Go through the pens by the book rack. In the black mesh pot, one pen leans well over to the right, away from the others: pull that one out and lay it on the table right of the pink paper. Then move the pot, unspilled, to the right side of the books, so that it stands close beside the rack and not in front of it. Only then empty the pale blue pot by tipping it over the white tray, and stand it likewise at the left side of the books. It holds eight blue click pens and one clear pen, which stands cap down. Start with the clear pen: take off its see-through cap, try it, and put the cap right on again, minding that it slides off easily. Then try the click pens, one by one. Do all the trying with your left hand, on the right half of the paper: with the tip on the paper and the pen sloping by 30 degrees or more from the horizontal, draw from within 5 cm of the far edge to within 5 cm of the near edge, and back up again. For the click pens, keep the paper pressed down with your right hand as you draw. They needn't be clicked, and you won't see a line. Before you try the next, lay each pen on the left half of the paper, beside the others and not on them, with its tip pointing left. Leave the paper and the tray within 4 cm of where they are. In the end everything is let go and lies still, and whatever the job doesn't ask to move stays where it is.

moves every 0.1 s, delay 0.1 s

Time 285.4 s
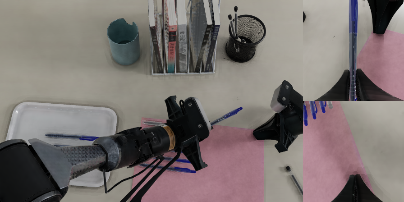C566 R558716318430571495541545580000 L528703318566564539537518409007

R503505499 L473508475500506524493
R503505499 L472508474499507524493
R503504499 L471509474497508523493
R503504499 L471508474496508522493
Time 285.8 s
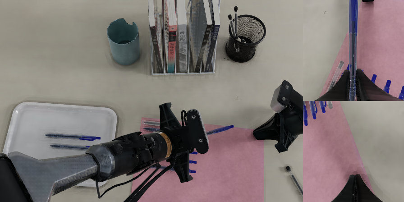C566 R558716318430571495541545580000 L519704312551578536525527407007

R503505499 L472507473494510522493
R503505499 L473506473492510521493
R503504499 L474505474491511520493
R503504499 L474504474489511519493
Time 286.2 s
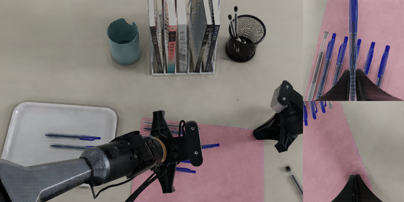C566 R558716318430571495541545580000 L509705305533590527509526404007

R503504499 L474505474487511518493
R503505499 L474505474485510518493
R503505499 L476507476485510516493
R503505499 L478511478485509514493
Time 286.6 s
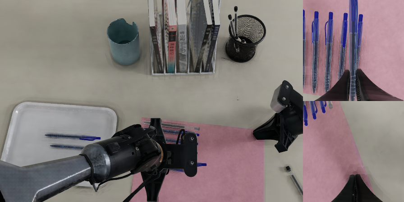C566 R558716318430571495541545580000 L502706299518597514495516401007

R503504499 L484520484489506510493
R503504499 L489526488492504507493
R503505499 L494526492495502504493
R503505499 L496525494497501502493
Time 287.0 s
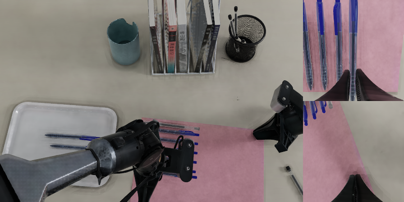C566 R558716318430571495541545580000 L497710294507600502486503401007

R503504499 L498521495
R503504499 L499516496
R503504499 L499511495
R503505499 L498509495
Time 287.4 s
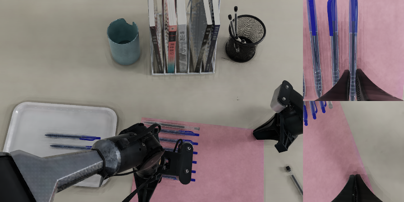C566 R558716318430571495541545580000 L496714294506600502486503401007

R503505499 L498508495498500501514
R503504499 L497508495498500501510
R503504499 L498507495498500501506
R503505499 L498507495
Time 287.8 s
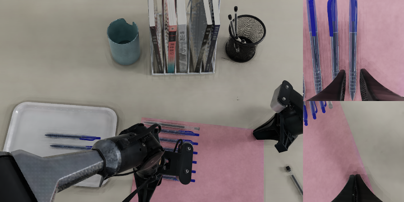C566 R558716318430571495541545580000 L497715294506600502486503401017

R503505499 L498506495
R503505499 L498504497
R503504499 L498495499
R503504499 L498488501
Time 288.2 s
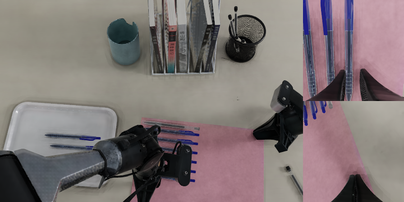C566 R558716318430571495541545580000 L496716293506600500487501401017

R503504499 L487479506500501501505
R503505499 L477471511500501502505
R503505499 L467472516500501503513
R503504499 L462477517500501503511
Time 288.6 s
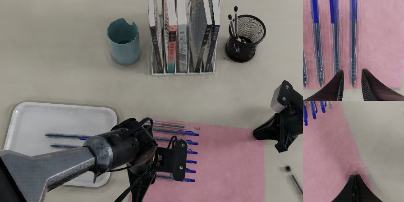C566 R558716318430571495541545580000 L493712295506600500486501401022

R503504499 L459481518500501504505
R503505499 L470487511499501503500
R503505499 L470487511500501503511
R503504499 L466486514500501503511
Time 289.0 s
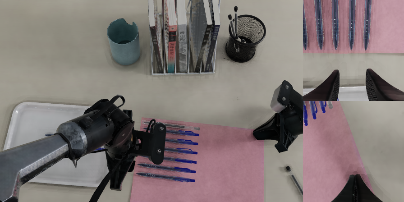C566 R558716318430571495541545580000 L483706301504600500488500401032

R503504499 L460483516500500503505
R503504499 L469487511
R503505499 L469487511500500503511
R503505499 L466485513500500503511
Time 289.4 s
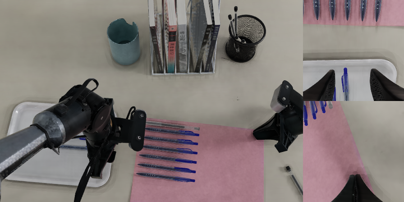C566 R558716318430571495541545580000 L472702307503600500489500401045

R503505499 L461483516500500503505
R503504499 L470486512
R503504499 L474485512501500502510
R503504499 L475485512501500502510
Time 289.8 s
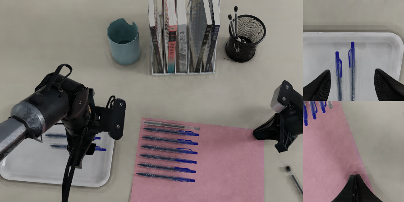C566 R558716318430571495541545580000 L462699311501600499490500400055

R503505499 L475485512501500502505
R503505499 L477487510
R503505499 L481488508501500502500
R503504499 L485489506
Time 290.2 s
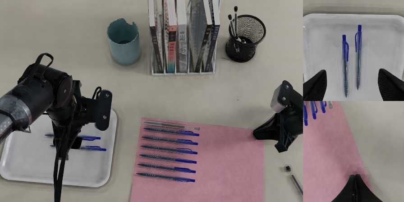C566 R558716318430571495541545580000 L455696315501600500492500400062

R503504499 L488490505
R503504499 L489491505
R503504499 L489491504
R503505499 L489491504
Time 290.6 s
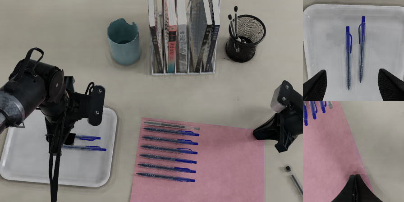C566 R558716318430571495541545580000 L453695316501600500492500400062

R503505499 L489491504501500502500
R503504499 L490491504
R503504499 L492492502
R503505499 L495493501
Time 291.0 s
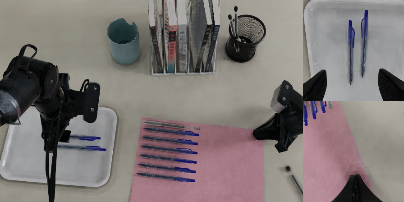C566 R558716318430571495541545580000 L450694318501600500493500400062

R503505499 L496493501
R503504499 L496493500
R503504499 L496493500
R503505499 L497495500
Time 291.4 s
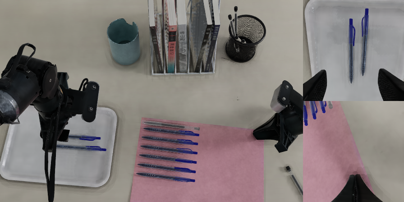C566 R558716318430571495541545580000 L450694318500600500492500400062

R503504499 L498497500
R503504499
R503505499
R503505499
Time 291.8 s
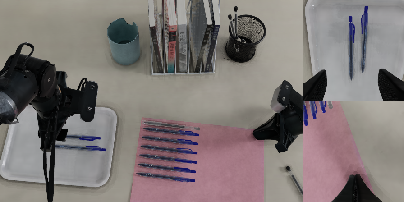C566 R558716318430571495541545580000 L449693318499600501492501400062

R503504499
R503504499
R503504499
R503505499 L499507501500500500494
R503504499 L498514502500500499494
R503504499 L494528503500500499473
R503504499 L492541502500500499475
R503505499 L494537501500500499488
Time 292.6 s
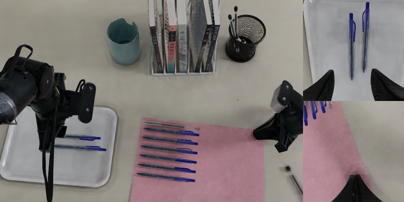C566 R558716318430571495541545580000 L448695318499600501492501400044

R503505500 L496538501500500499486
R503504499 L497541502500499499487
R503504499 L498534501500499499494
R503505499 L500530500
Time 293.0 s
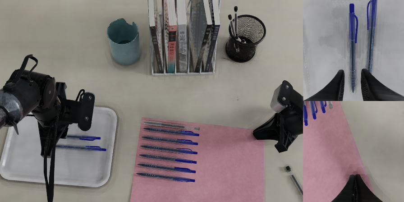C566 R558716318430571495541545580000 L445707319499600501491501400020

R503505499 L501527499
R503504499 L502523499
R503504499 L502518498
R503504499 L502511498
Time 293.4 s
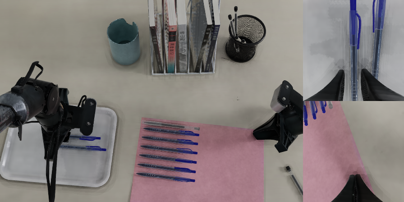C566 R558716318430571495541545580000 L444715319499600501491501400020

R503505499 L502508498
R503505499 L502507497
R503504499 L502506497
R503504499 L502506497
R503504499 L502506497
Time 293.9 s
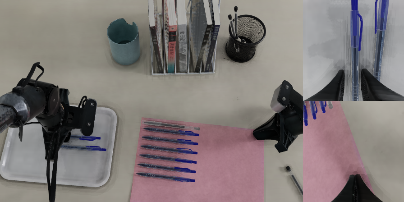C566 R558716318430571495541545580000 L445716319499600502491502400020

R503505499 L501505497499499500480
R503505499 L501505498499499500480
R503504500 L500505495498499500493
R503504499 L500504494497500500493
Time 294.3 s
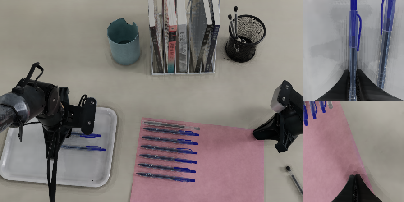C566 R558716318430571495541545580000 L445716320500600504492504400007

R503504499 L500504494497500500493
R503505499 L499498494
R503505499 L499491494
R503504499 L506483495501500501493
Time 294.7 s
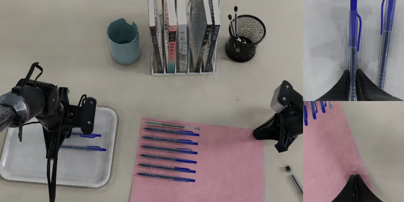C566 R558716318430571495541545579000 L445716320500600503492503400007

R503504499 L513474496504501500493
R503504499 L527473502512501498493
R503505499 L536476506517501496493
R503505499 L534483508516501496493
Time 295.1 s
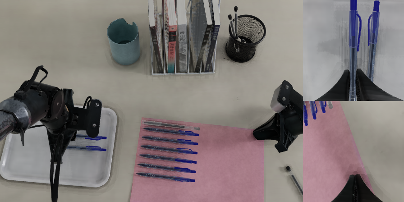C566 R558716318430571495541545579000 L450711317501600506492506400007

R503504500 L537484512518500493493
R503504499 L540483512519499491493
R503504499 L539483512518499490493
R503505499 L542482512517498488493
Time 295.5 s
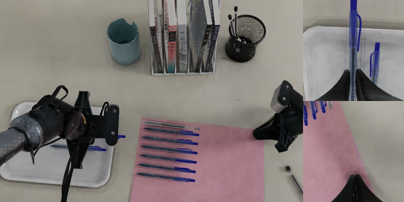C566 R558716318430571495541545579000 L460710317506598519493519402007

R503505499 L544481512516498486493
R503504499 L542481511515498486493
R503504499 L538482510512499486493
R503504499 L534483509510499487493
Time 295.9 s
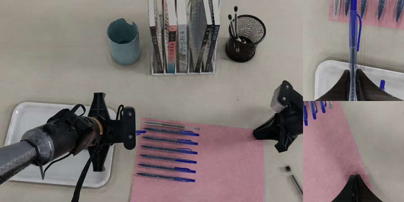C566 R558716318430571495541545579000 L474708319518593533500534406007

R503504499 L530483508509499488493
R503505499 L526485507507498489493
R503505499 L522487507506499491493
R503504500 L518488507506500493493
